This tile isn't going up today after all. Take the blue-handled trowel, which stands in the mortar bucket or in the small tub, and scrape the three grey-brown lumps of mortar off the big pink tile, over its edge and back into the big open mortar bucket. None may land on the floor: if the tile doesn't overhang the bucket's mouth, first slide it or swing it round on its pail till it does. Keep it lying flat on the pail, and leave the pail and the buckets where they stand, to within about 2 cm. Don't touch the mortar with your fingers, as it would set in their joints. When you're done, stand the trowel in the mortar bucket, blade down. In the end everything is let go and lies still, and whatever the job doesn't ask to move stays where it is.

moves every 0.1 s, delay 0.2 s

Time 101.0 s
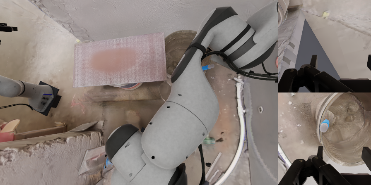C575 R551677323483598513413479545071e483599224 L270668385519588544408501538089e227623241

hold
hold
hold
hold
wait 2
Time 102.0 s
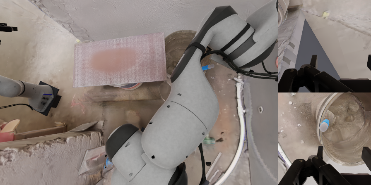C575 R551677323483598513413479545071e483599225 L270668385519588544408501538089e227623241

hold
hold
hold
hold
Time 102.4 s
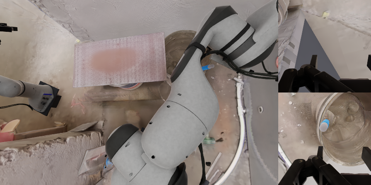C575 R551677323483598513413479545071e483599225 L270668385519588544408501538089e227623241

hold
hold
hold
hold
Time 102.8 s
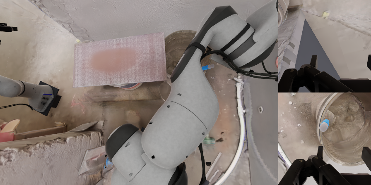C575 R551677323483598513413479545071e483599225 L270668385519588544408501538089e227623241

done
